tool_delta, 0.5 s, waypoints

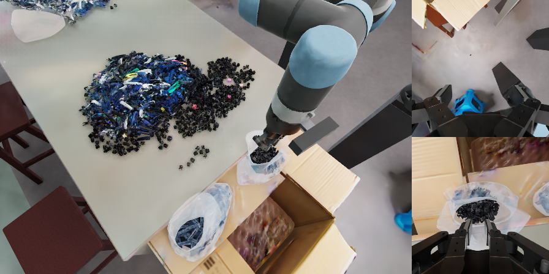R 162 500 238, 1 100 0, -84 1 -54, 20. L 566 268 283, 1 100 1, 3 -1 100, 85. Camera 552, 0 89 45, 100 0 0

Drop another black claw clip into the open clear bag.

R490529461500500512499 L500500500
